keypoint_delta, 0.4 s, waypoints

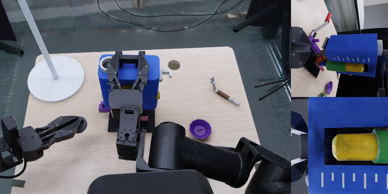R -45 608 512, 2 -2 100, -100 -1 2, 52. L -215 797 412, 75 28 61, 63 0 -78, 12. Camera 906, 0 84 54, 100 0 0

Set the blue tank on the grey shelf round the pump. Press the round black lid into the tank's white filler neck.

R499507499459502500541504498 L500499500493502509508502490
